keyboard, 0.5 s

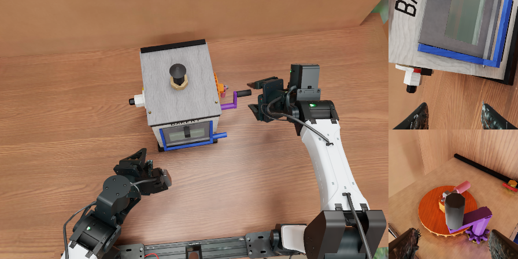R 155 724 359, -52 69 51, 13 65 -75, 54. L -140 763 191, 28 46 84, 28 80 -53, 44. Camera 947, -1 94 34, 100 1 0

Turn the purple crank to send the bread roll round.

L> a12 f11 w8 i4 e6 j4
